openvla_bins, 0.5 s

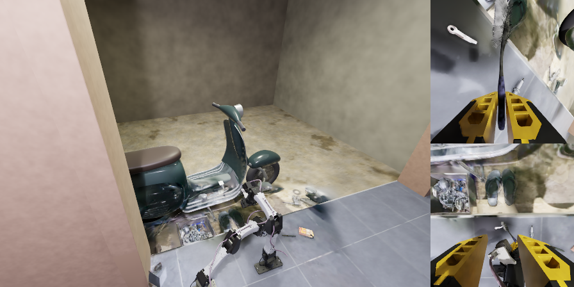R 248 487 1564, -11 65 75, 95 -15 27, 46. L 342 692 1580, 8 50 86, 48 -78 41, 10. Camera 1635, 0 -87 -49

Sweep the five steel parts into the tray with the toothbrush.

128 128 128 128 128 128 125 147 161 153 115 151 117 0
